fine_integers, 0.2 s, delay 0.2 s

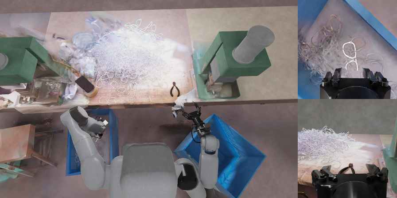R 415 -310 144, 92 29 -25, 29 -96 -2, 88. L 302 436 -329, -2 32 -95, -67 -71 -22, 49. Camera 79 -38 1154, 35 -1 -94, -3 -100 0
41516,-30961,14365,-23225,-3329,-17864,8780,30238,43590,-32876,-26541,10169,1940,4933

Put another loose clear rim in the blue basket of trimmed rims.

41516,-30961,14365,-23225,-3329,-17864,8780,32065,39560,-22662,-26591,10158,1924,5030
